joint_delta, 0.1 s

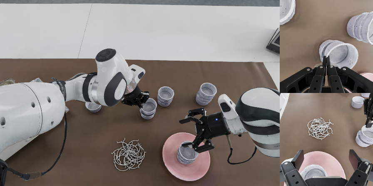R joints 15 -17 0 -149 66 127 -118, 399 -148 164, 1 76 -65, 100 -3 -2, 88. L joints -24 26 -13 -102 -16 139 -23, 572 -1 74, 1 -34 -94, 4 -94 34, 3. Camera 151 16 792, 56 -2 -83, 0 -100 2

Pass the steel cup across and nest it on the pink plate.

R507522525555465511570500 L505444501481499459486497
